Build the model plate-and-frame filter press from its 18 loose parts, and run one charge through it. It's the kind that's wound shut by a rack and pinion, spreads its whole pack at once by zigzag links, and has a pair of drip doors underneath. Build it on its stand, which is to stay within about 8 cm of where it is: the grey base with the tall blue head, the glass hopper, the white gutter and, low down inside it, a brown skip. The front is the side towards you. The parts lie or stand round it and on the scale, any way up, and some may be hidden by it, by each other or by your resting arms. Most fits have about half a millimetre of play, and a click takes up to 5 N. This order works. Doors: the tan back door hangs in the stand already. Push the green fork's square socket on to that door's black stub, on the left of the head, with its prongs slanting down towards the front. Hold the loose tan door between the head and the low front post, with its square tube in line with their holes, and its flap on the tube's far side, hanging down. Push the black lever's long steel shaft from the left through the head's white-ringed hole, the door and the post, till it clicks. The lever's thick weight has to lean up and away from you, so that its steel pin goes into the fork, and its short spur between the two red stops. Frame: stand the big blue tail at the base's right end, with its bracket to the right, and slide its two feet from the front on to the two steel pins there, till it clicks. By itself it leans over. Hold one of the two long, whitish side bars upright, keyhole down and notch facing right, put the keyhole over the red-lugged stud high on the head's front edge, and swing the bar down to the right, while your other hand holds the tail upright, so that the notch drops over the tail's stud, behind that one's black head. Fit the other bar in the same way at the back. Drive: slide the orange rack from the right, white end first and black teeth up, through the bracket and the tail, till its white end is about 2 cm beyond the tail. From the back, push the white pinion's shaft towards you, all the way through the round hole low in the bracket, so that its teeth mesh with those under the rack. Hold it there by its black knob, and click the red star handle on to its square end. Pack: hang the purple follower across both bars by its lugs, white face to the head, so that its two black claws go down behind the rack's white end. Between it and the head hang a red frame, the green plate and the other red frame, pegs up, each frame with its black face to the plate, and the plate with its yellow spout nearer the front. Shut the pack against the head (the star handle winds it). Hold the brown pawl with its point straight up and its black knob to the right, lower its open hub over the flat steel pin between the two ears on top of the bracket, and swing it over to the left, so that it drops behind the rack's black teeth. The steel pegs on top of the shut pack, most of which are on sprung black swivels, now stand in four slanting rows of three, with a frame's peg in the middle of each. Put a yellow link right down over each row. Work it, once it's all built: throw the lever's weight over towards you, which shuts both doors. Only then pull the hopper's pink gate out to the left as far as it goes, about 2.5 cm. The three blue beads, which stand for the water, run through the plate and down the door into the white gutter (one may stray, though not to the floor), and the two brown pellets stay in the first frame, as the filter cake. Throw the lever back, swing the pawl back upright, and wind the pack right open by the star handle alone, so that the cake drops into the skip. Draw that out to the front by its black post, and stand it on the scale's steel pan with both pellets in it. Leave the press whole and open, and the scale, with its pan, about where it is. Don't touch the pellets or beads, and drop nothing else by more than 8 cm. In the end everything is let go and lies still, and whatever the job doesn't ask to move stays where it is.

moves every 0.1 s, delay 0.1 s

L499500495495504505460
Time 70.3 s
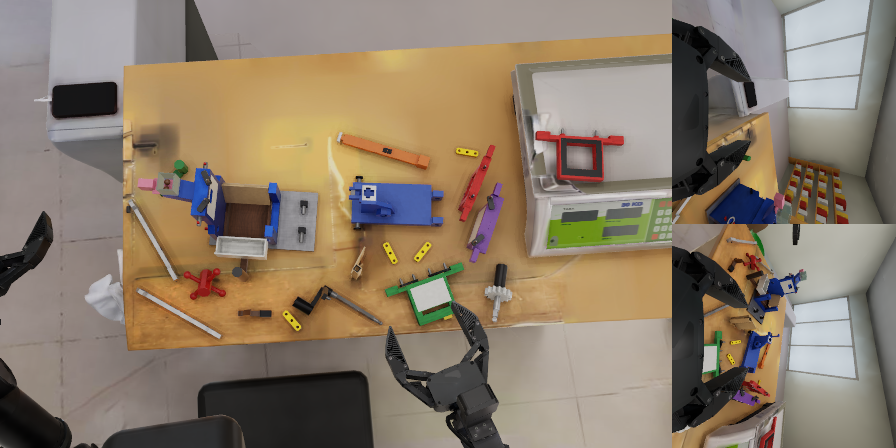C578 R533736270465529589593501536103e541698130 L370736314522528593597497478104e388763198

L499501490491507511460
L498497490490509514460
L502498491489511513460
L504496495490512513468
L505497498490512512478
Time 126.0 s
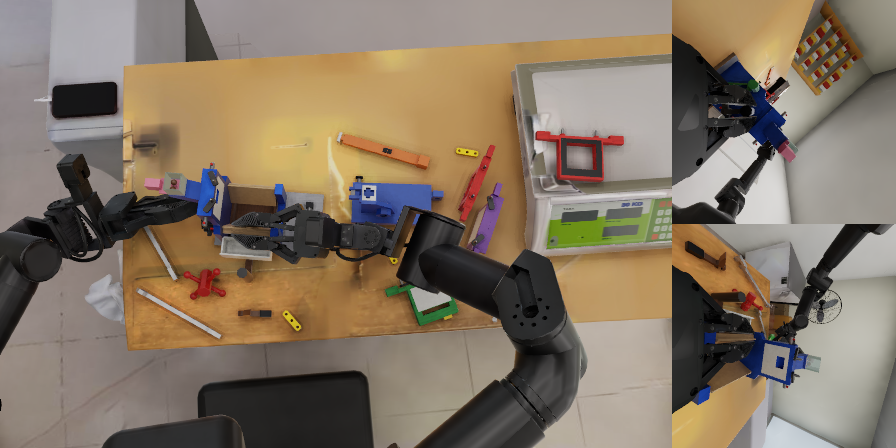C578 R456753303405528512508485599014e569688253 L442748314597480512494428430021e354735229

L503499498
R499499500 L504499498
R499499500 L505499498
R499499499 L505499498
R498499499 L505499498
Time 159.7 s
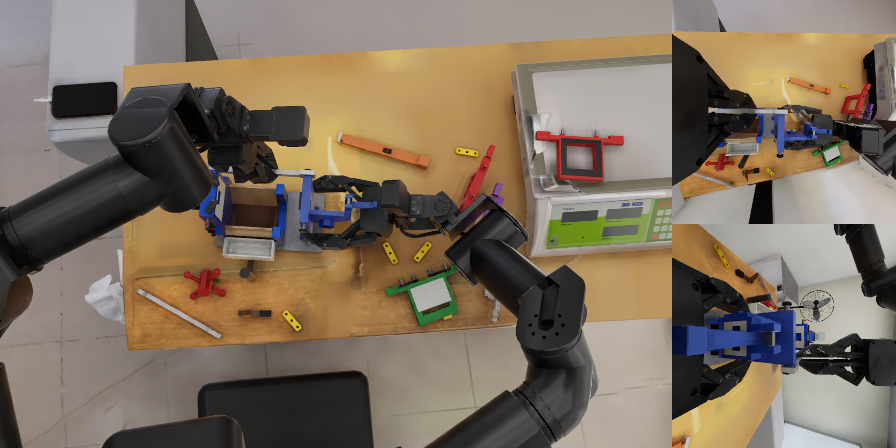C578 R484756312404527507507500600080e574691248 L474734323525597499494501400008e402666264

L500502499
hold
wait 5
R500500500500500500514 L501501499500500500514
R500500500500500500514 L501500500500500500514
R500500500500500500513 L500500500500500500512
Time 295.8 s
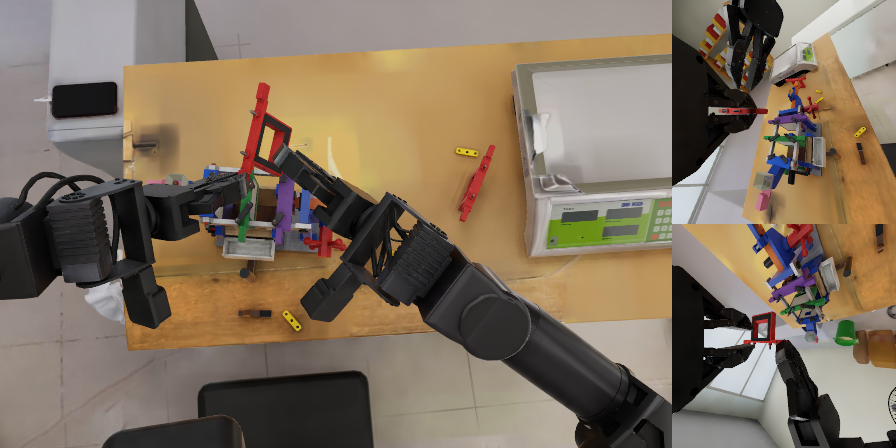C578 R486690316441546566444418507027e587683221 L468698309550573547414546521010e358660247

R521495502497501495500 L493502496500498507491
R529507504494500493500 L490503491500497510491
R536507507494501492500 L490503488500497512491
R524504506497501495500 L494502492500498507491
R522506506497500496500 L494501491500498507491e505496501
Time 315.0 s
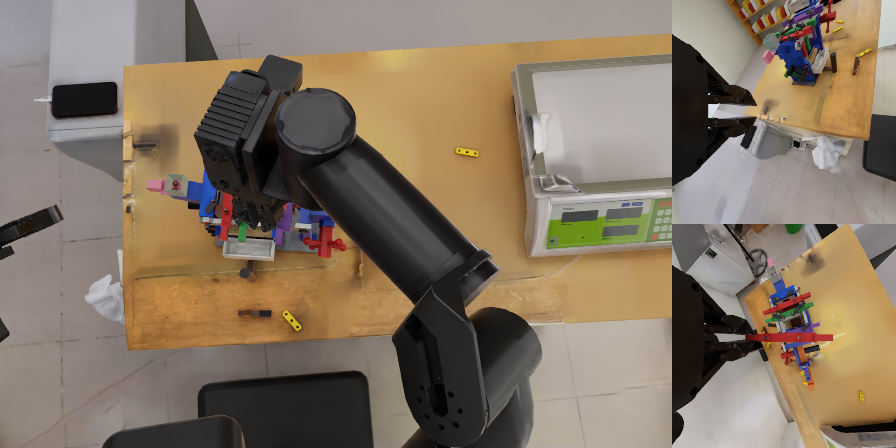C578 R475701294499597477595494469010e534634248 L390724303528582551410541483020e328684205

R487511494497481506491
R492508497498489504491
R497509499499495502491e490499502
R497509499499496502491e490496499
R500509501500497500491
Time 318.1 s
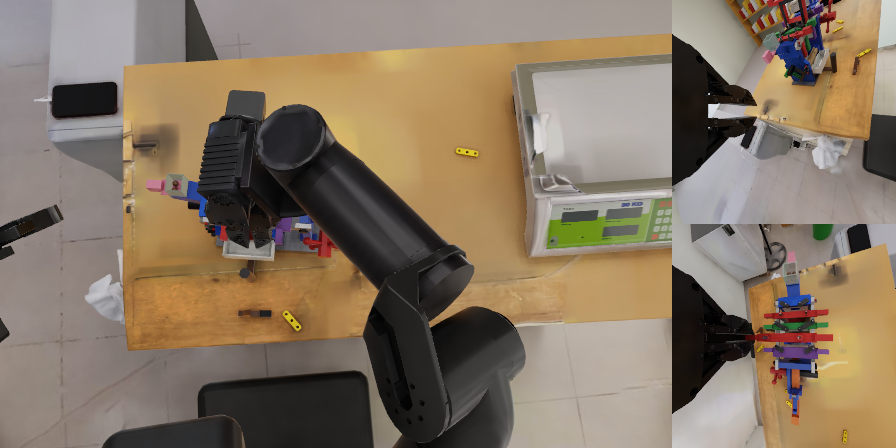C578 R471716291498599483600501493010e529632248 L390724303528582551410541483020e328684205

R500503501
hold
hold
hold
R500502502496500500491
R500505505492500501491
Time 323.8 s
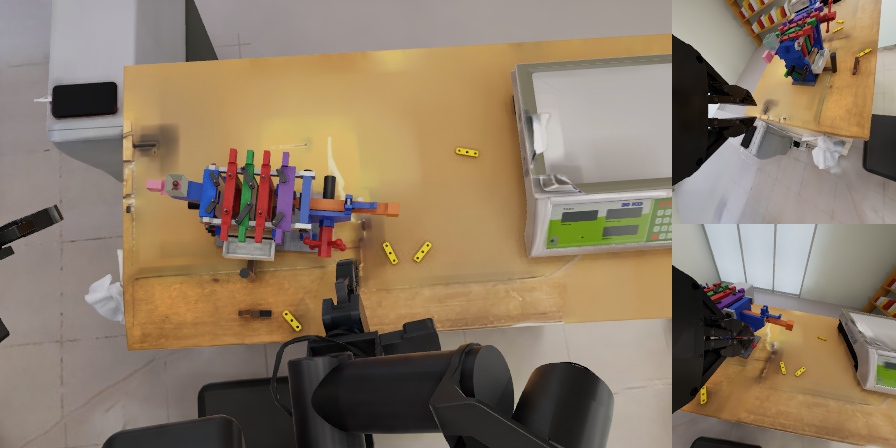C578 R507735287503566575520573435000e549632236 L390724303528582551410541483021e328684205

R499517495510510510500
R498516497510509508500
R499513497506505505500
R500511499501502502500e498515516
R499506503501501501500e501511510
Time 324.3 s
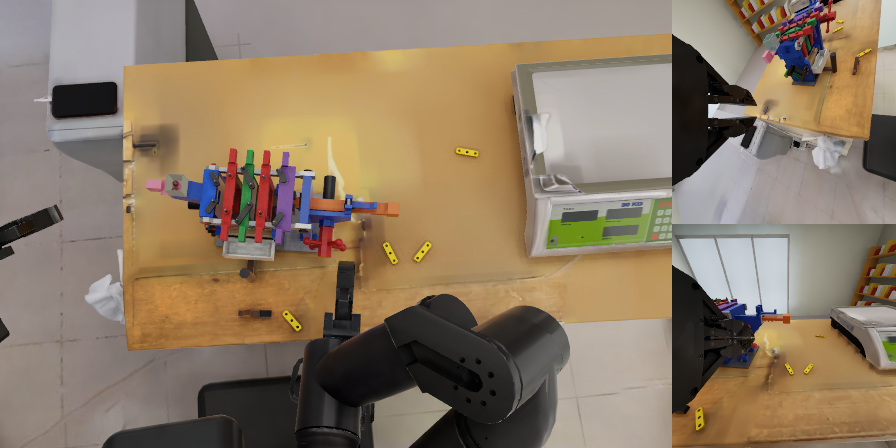C578 R506740286505552585500585447000e543639250 L390724303528582551410541483021e328684205

R498504505501502501500
R498504505501502501500
R498503506502501501500
R498504505502501501500
R499504503
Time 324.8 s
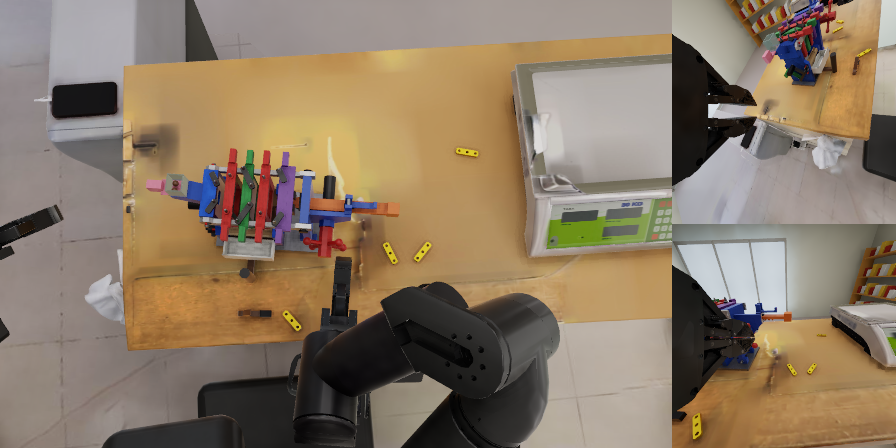C578 R505742289506550586497586450000e542643254 L390724303528582551410541483021e328684205

R500502502
hold
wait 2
R502505509
R503510518500500501500
R504511517
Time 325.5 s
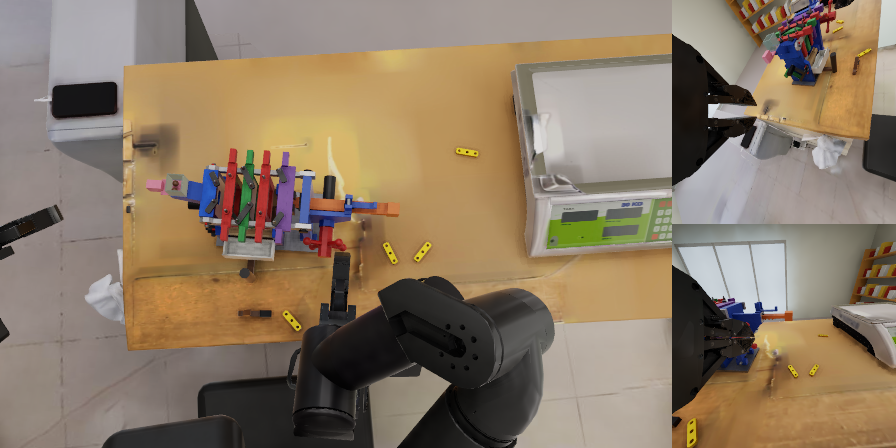C578 R504744292505550587497587450000e542645255 L390724303528582551410541483021e328684205

R504509513
R500500507
R499492502
R494486502
R492485502
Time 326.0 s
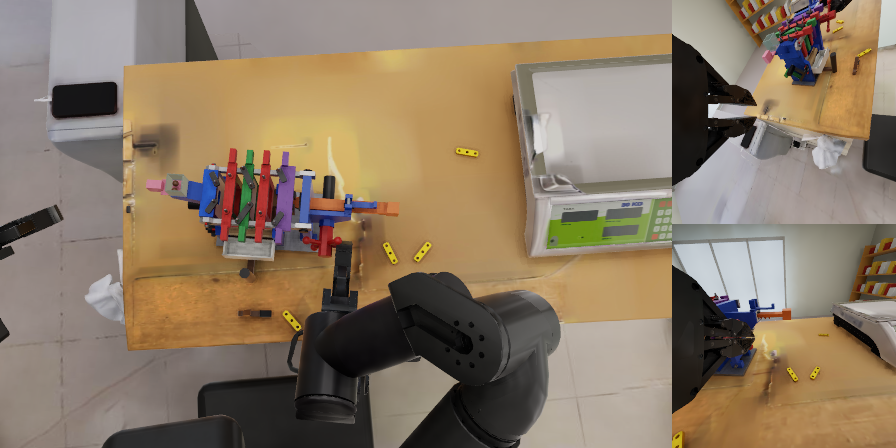C578 R505745296506551586496586449000e543645255 L390724303528582551410541483021e328684205

R489486503
R486486504
R484488505
R483490505e490499504
R482494505e489502507
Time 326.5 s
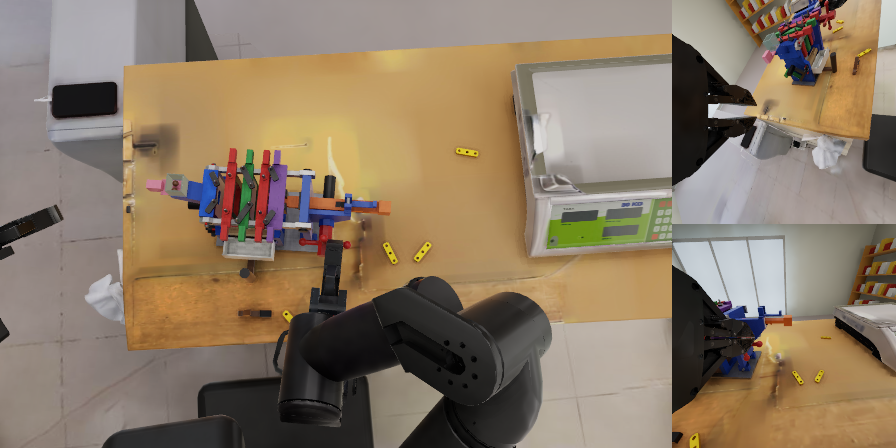C578 R500740296507551586496586449000e539641254 L390724303528582551410541483021e328684205

R484500502
R484502501
R485504501
R487506501
R490507500
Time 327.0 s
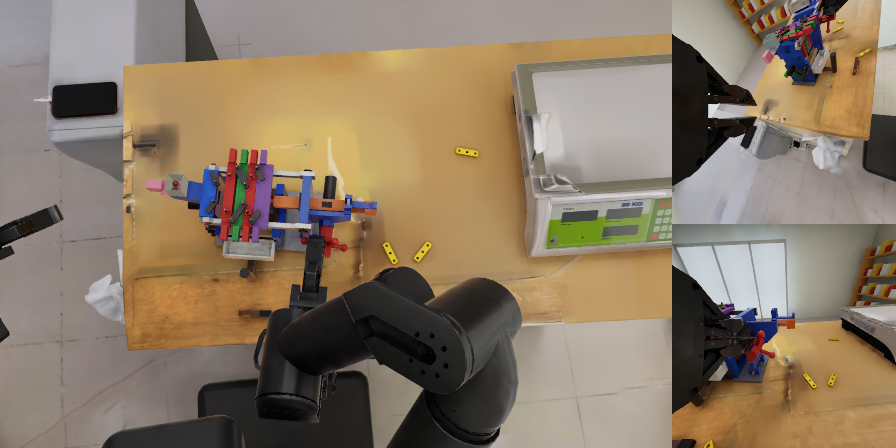C578 R493740297506550586496586450000e533642257 L390724303528582551410541483021e328684205

R492507500
R494504500
R496504500
R497504500
R497506500
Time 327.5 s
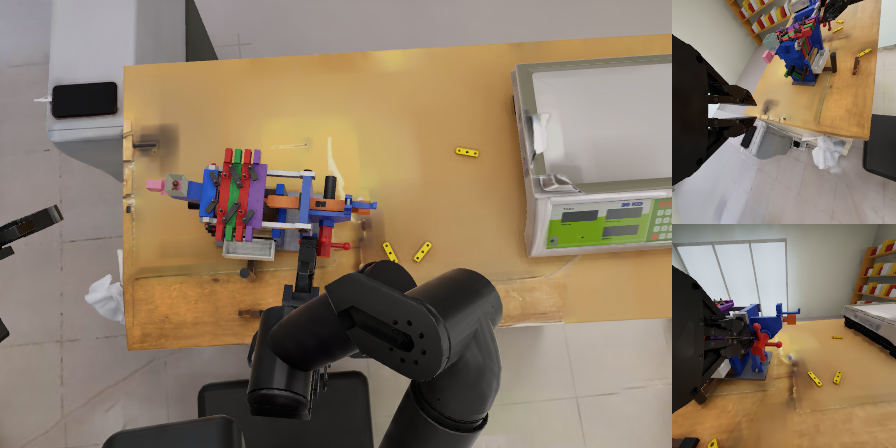C578 R490743297506550586496586450000e529644259 L390724303528582551410541483021e328684205

R497506500
R497505500
R499504499
R500502499
R500502499
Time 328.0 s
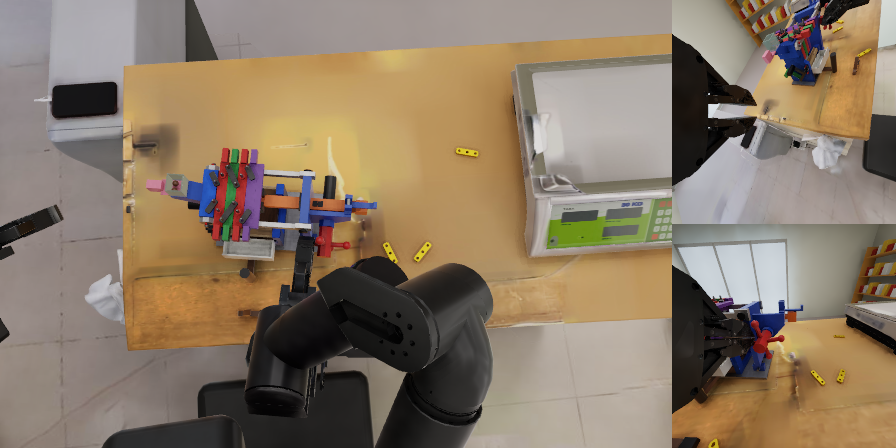C578 R489744298506550587496587450000e527645261 L390724303528582551410541483021e328684205

R500502499
R500502499
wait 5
R500494488
R499488478
R500485482500506503500
R502485491501514506500
R503487496501517507526
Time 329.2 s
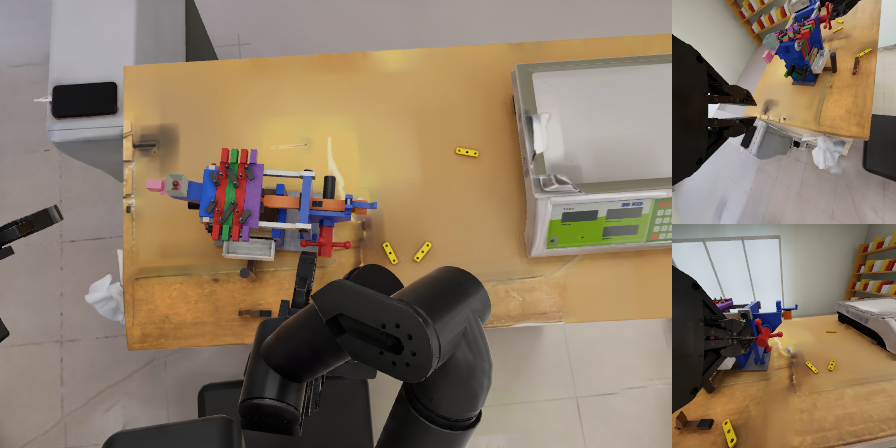C578 R491742290512552584490585449000e526643259 L390724303528582551410541483021e328684205

R502488496500517508526
R502490496500517508522
R501490497500517509509e498488490
R501492496499517509500e498487489
R501491497500517508500
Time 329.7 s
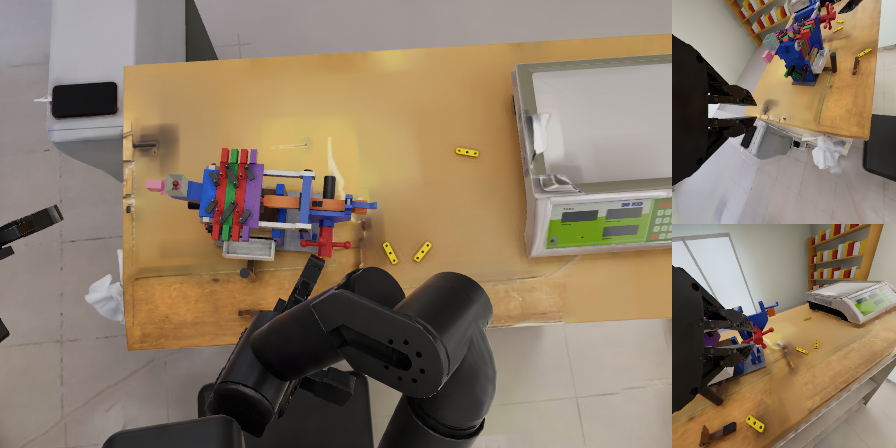C578 R493739286531558575462580453025e526640257 L390724303528582551410541483021e328684205

R500494496500517509500
R500495496499516510500
R500497495498516510500e511498496
R499498495498517511500e508496494
R498497496499516511500
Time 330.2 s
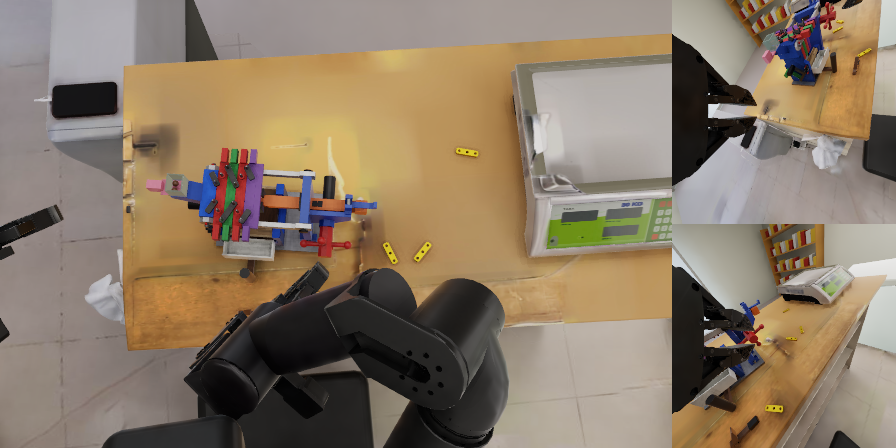C578 R494738282542567561437570466025e529639255 L390724303528582551410541483021e328684205

R498498497499516511500
R498500496498516511500
R498501495497516511500e511496493
R497501495497515512500e512496491
R498499498498515511500
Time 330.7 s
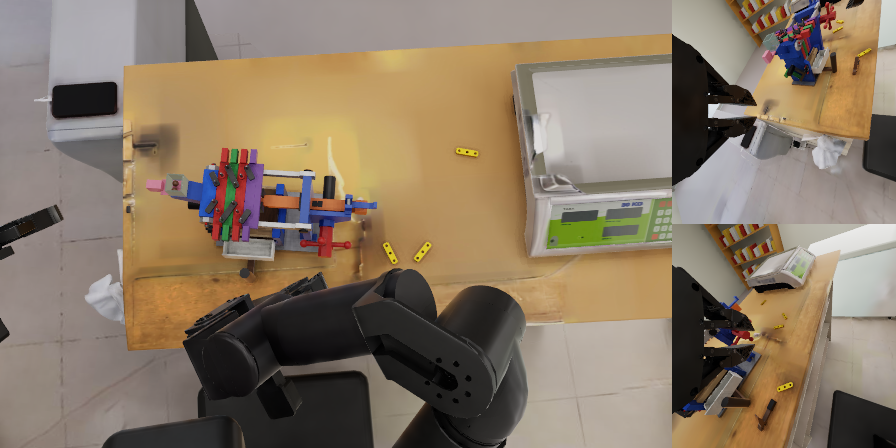C578 R493740279543579544418554484025e535639253 L390724303528582551410541483021e328684205

R498501497497516512500
R498503496497515512500
R497504496497515513500
R497504495496515513500
R497504496496513512500
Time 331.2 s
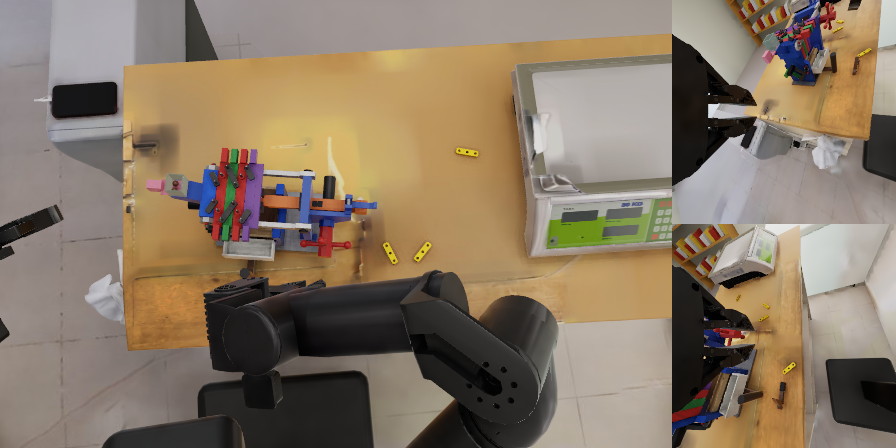C578 R492742276535590527406535506025e544642251 L390724303528582551410541483021e328684205

R497503497497512510500
R498502498497509508500
R498502498497508508500
R498503497497510509500
R498503498498510508500
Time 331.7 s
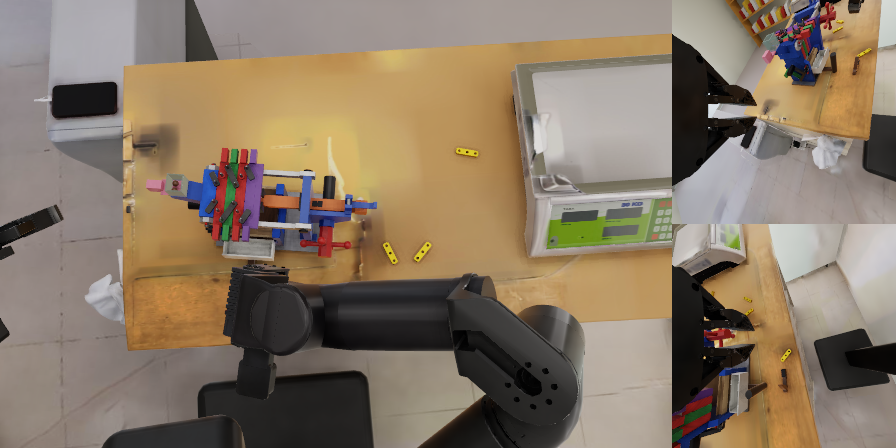C578 R490744274523596516404519522025e553646250 L390724303528582551410541483021e328684205

R499501499499505504500
Re506506500
Re504505500
hold
hold
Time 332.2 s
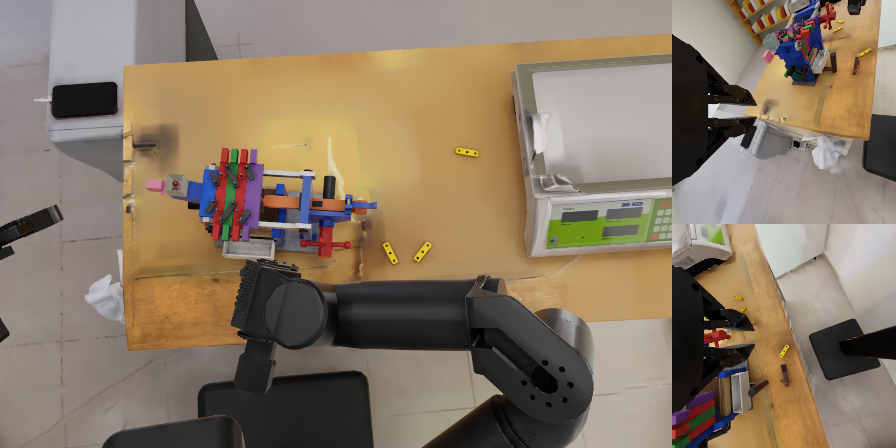C578 R490745273519597512405515528025e557649249 L390724303528582551410541483021e328684205

hold
R498502499498506506500
R496505496496511512500
R496507495495514514500
R496508495495514513500
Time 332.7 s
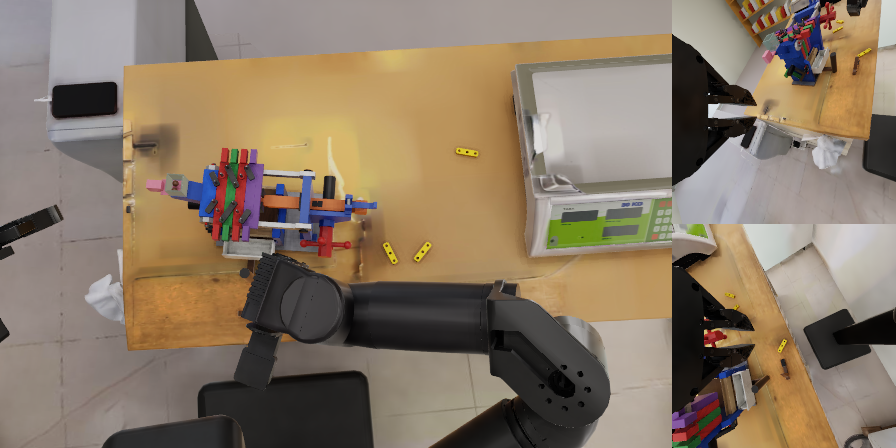C578 R489746273509599508407506537025e561653247 L390724303528582551410541483021e328684205

R495508496494514513500
R495508495494513514500
R495507496494513514500
R495508495494513514500
R495508496494514514500e522530484
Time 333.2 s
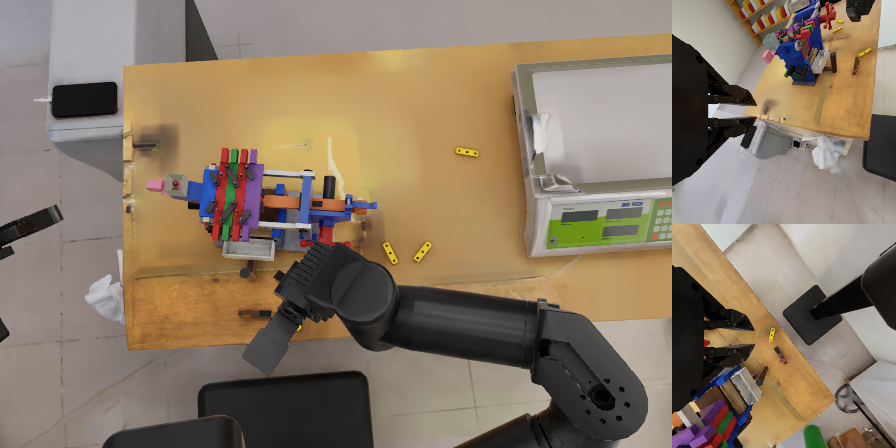C578 R486749271485599499419489558025e573663241 L390724303528582551410541483021e328684205

R495508495493513514500e521531483
R494508496493513514500
R494508496493513514500
R495508497493512514500
R494508496492512514500
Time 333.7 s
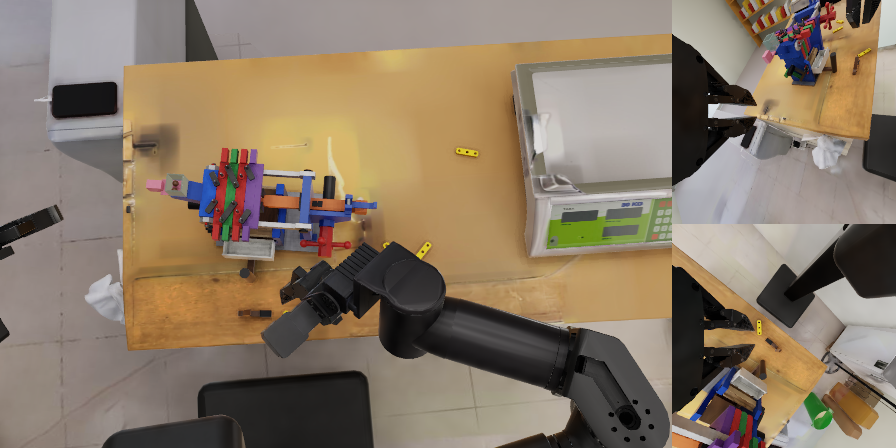C578 R483753269460592494439479577025e582676232 L390724303528582551410541483021e328684205

R494508497492512514500
R495508497492512515500
R495509498491512515500
R495509498491512514500
R495509498491511514500
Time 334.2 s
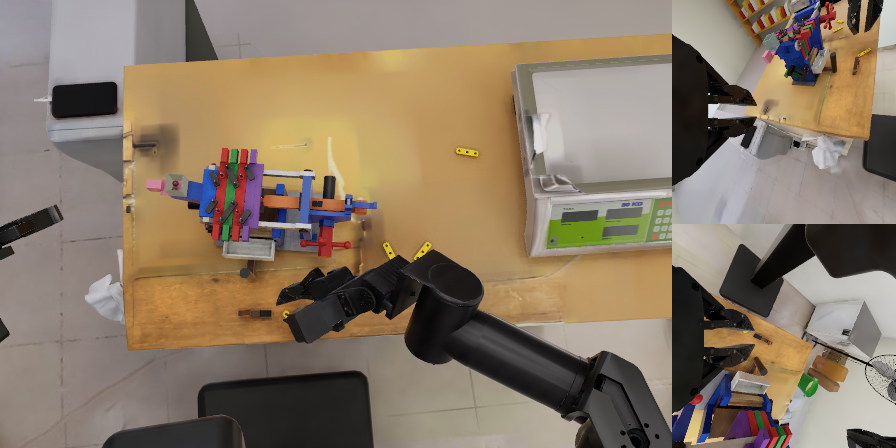C578 R479756268437577493463477590025e587686222 L390724303528582551410541483021e328684205

R494509498491511515500
R495510499490511514500
R495510498490510514500
R495509499490510514500
R495510498489510515500
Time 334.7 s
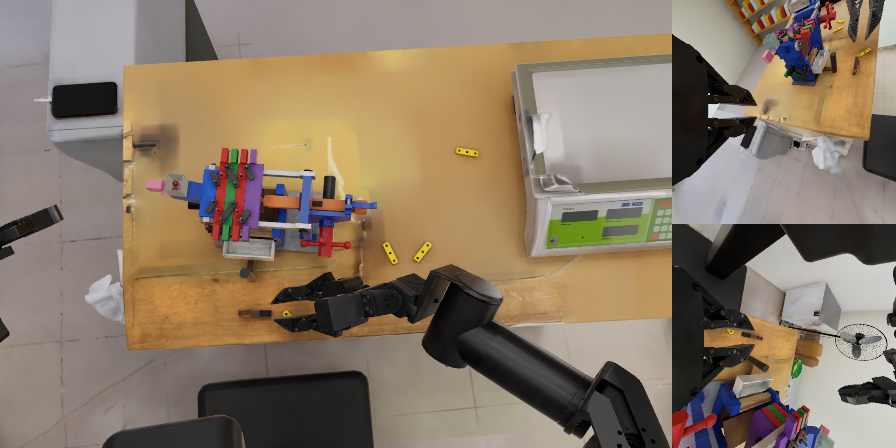C578 R475759268418556496485485598025e588691217 L390724303528582551410541483021e328684205

R495511498489509515500
R495512498489508514500
R494511498492504508500
R495510497496501502500
R494505499e498506504
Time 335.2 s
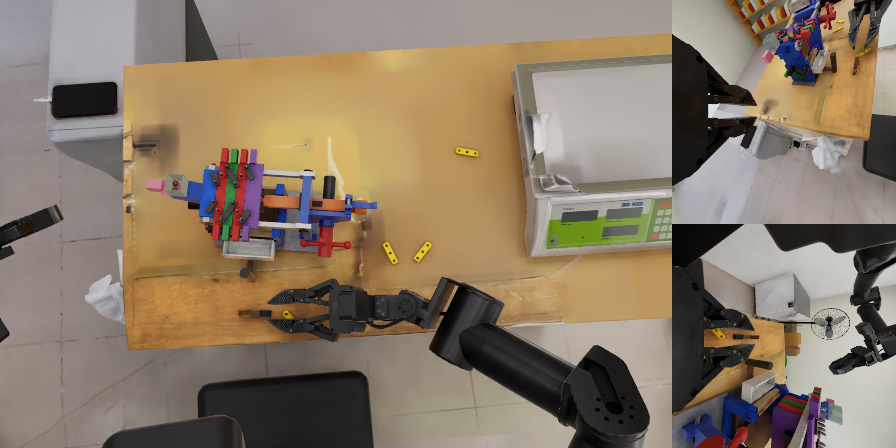C578 R472762268407537500499498600025e587693222 L390724303528582551410541483021e328684205

R494503500499501501500e499506503
R494503499
R494503499499500502500
R496502500
R499503500
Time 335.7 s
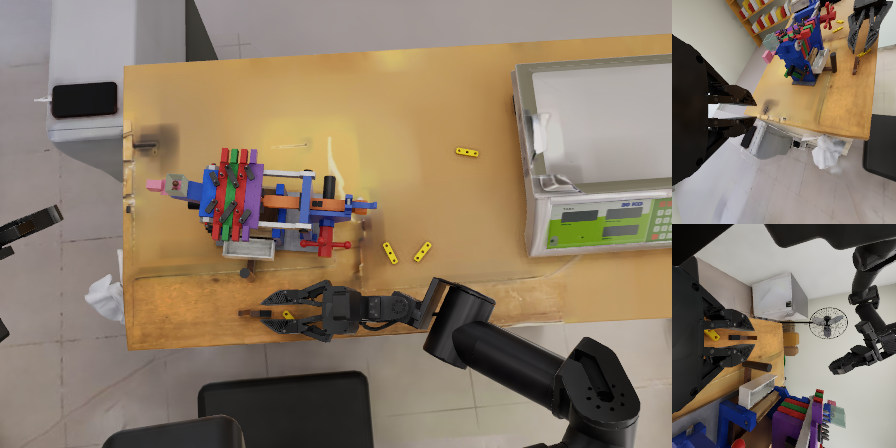C578 R469763267406535500500499600025e586695225 L390724303528582551410541483021e328684205

hold
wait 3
R493504501
R487507501
R487506499
R490504499
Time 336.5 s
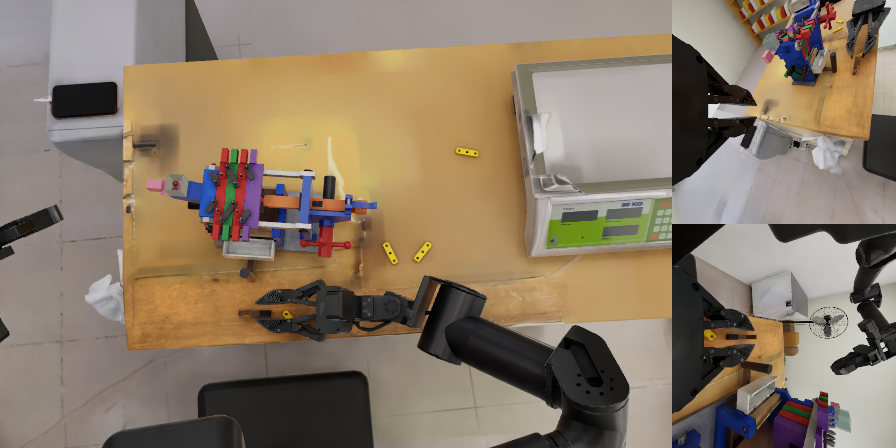C578 R466765268406535500500500600025e584695229 L390724303528582551410541483021e328684205

R491503500
R492503500
R493502500
R494502501
R496501501
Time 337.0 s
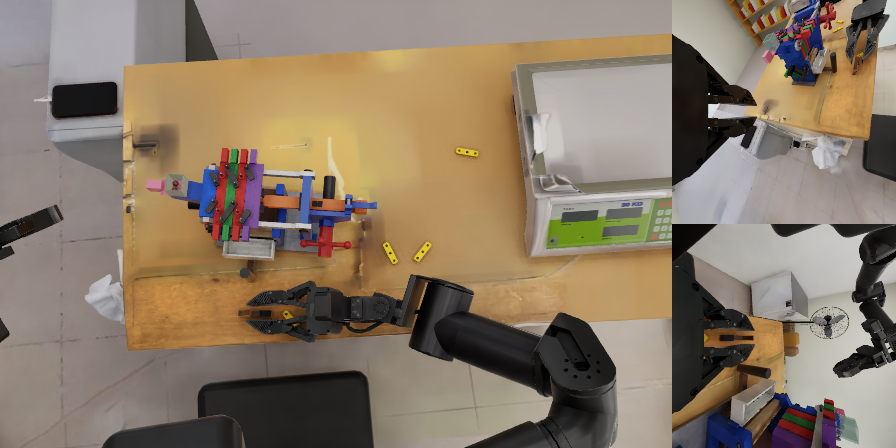C578 R462767268406535500500500600025e582696234 L390724303528582551410541483021e328684205

R496501500
R495501501
R495501500
R498500501500501500475
R499499501500501500475
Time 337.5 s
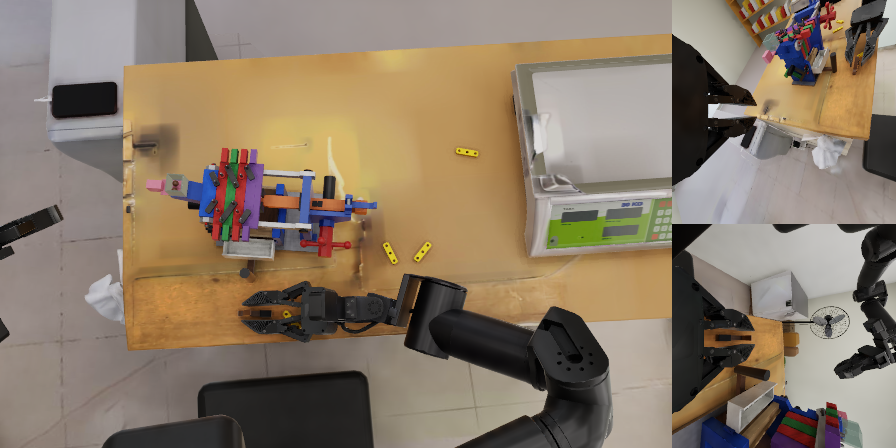C578 R460768268406535500500500600022e581697236 L390724303528582551410541483021e328684205

R500499500500500500483
R500499500500500500491
R500499500500500500491
R500499501500500500491
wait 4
R500487500
R500475500
R506456507501500498491
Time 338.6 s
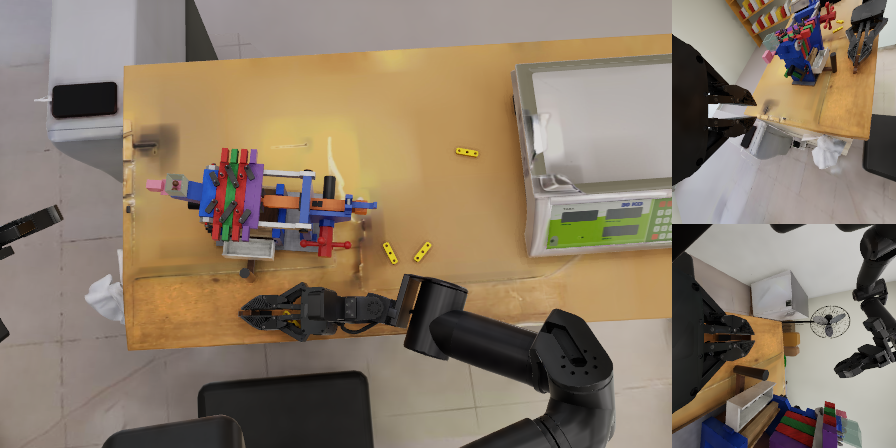C578 R460766267407536500501501600010e582695233 L390724303528582551410541483021e328684205

R512445513501501495491
R518440522503502495491
R522443525503501494491
R527448530502501494491
R529449532503501494491
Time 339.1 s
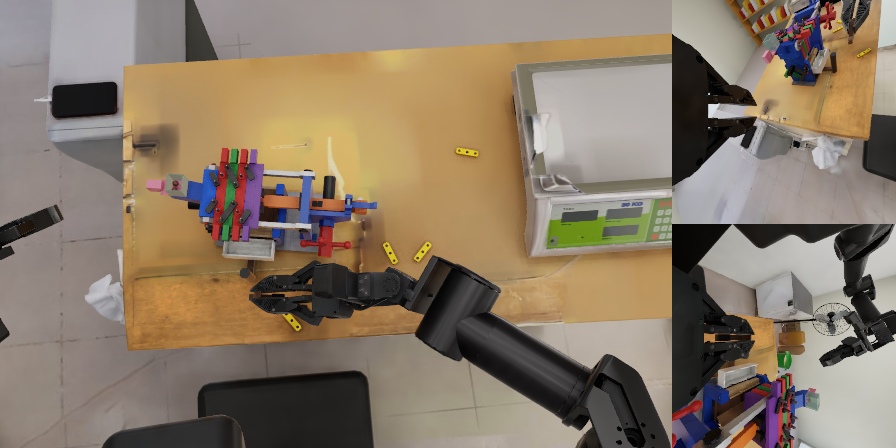C578 R469742274411545500501503600010e588689220 L390724303528582551410541483021e328684205

R532453534503502493491
R532454534503502493491
R533457535502502493491
R534459536502502493491
R536462537502502492491
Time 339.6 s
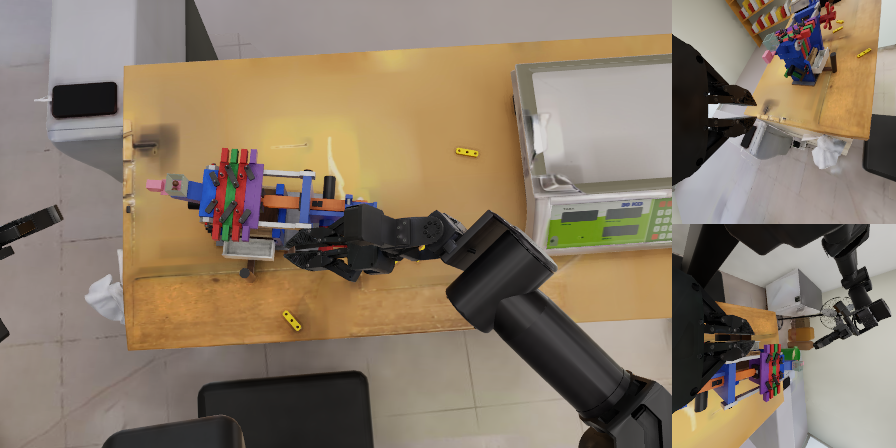C578 R485721290417556502504502600010e588684219 L390724303528582551410541483021e328684205

R537465538501502492491
R533476533501502492491e493493519
R527488528501502493491e494499517
R521496521499501495491
R517499517499501496491
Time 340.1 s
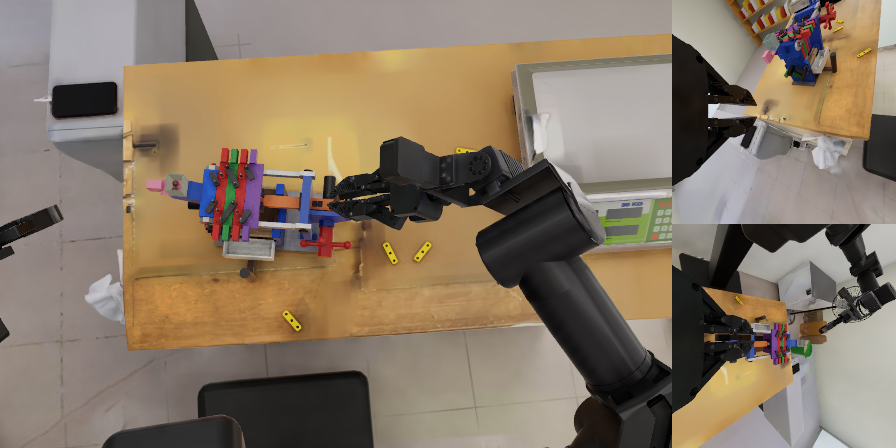C578 R502709306426567505506500600010e585679226 L390724303528582551410541483021e328684205

R509506511500500497491
R504512505500500498491
R502515501
R502513502500501498491
R502511501
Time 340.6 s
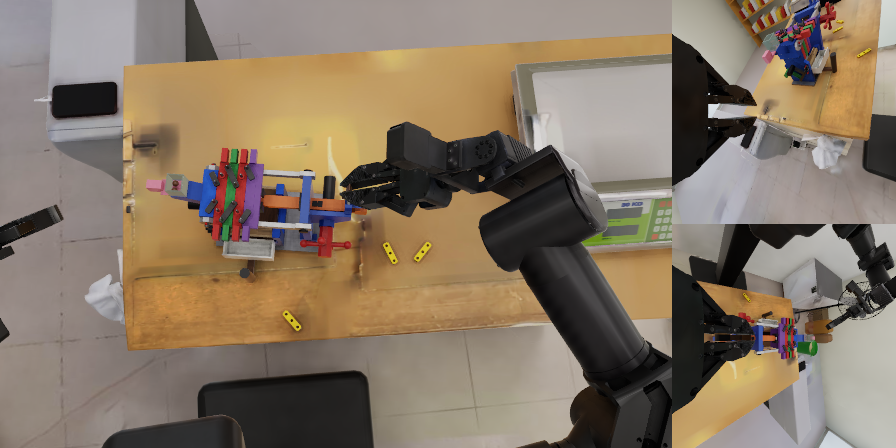C578 R505712310429570505507500600010e584679229 L390724303528582551410541483021e328684205

R501508500
R501508500
R500508500
R500509500
R500508500
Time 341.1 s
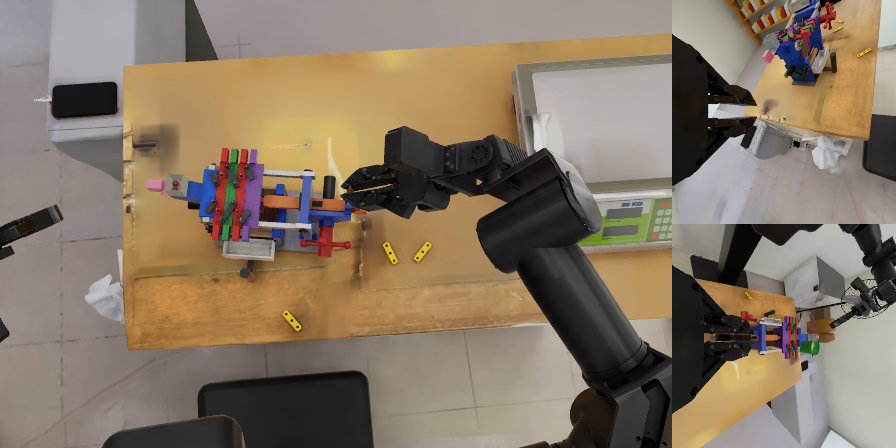C578 R506716310429570505507500600010e584679229 L390724303528582551410541483021e328684205

R501505500
R501503500
hold
hold
hold
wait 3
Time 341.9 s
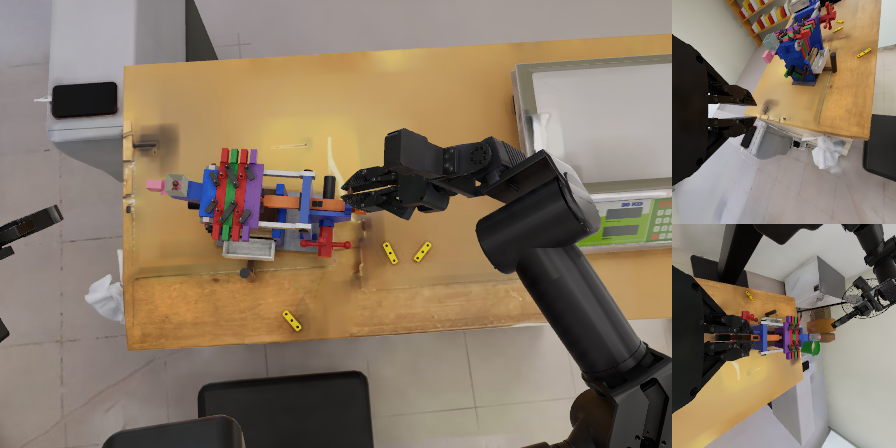C578 R506717310429571505507500600010e584680229 L390724303528582551410541483021e328684205

hold
R500502500
R500504501500499501491
R500506501
R500507501
R500504500
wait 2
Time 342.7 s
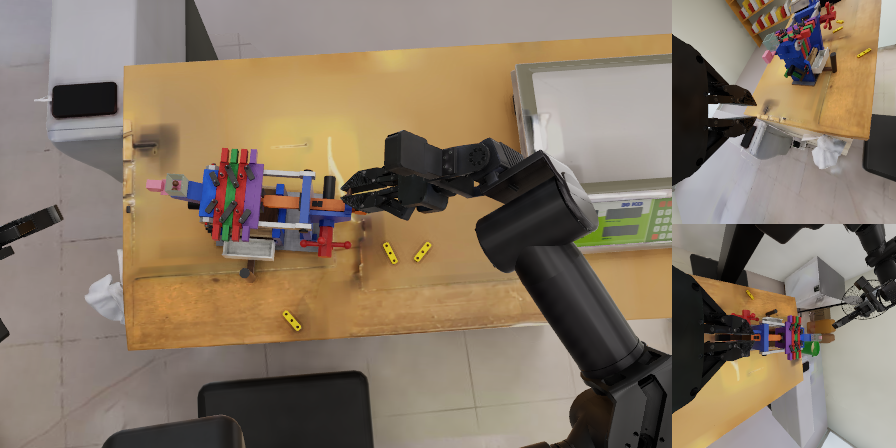C578 R506720310429570505507500600010e584681229 L390724303528582551410541483021e328684205

hold
R500501500
hold
R500502500
R500503500
R500504500
R500504500
R500504500
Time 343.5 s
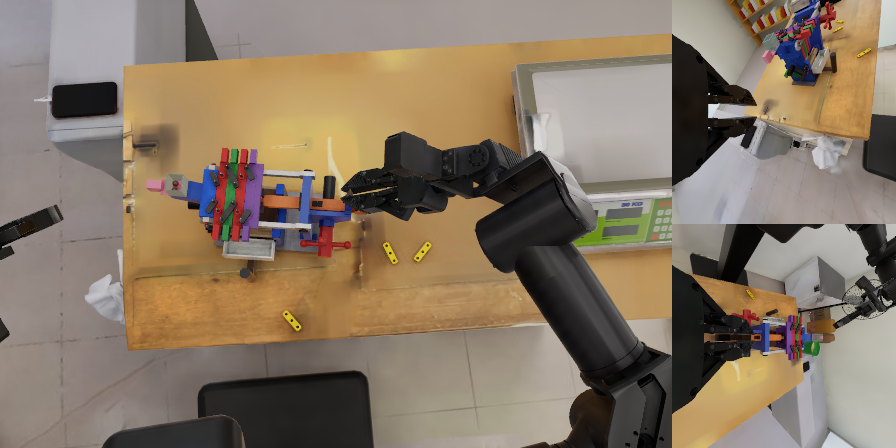C578 R506721310429570505507500600010e584681228 L390724303528582551410541483021e328684205

R500504499
R500504499
R500504500
R500503500
R500502500
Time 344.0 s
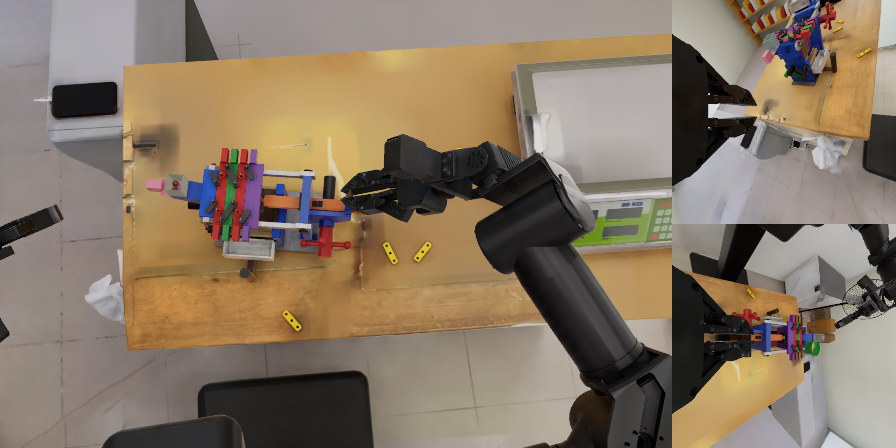C578 R506722310429570505506500600010e585681228 L390724303528582551410541483021e328684205

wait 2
R500503500
R500505500
R500506500
R500506500
R500503500
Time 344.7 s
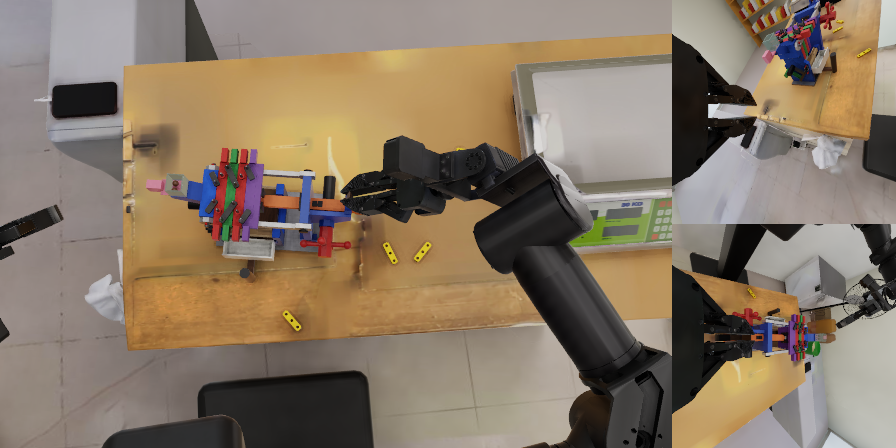C578 R506725310429570505507500600010e584682229 L390724303528582551410541483021e328684205

hold
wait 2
R499500500499500492491
R497500500498500484491
R496500500499499480491
R496500500499499481491
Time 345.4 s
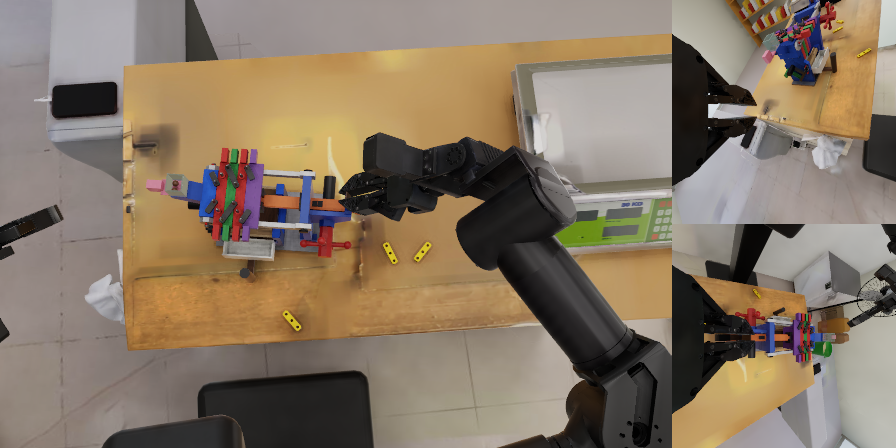C578 R505725310439580504507500600010e582678233 L390724303528582551410541483021e328684205

R496501500498500481491
R496501500498500480491
R496501500499500480491
R496501500499500481491e475483526
R497502500498500481491e472483526
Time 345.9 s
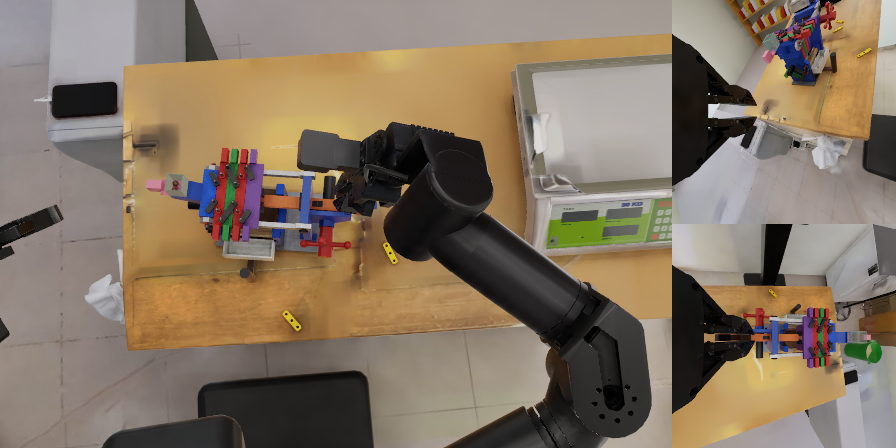C578 R503726310470595502507500600010e572668245 L390724303528582551410541483021e328684205

R496502500498500481491
R496503500499499480491
R496503500499499480491
R497503500498500480491
R497503500498500480491
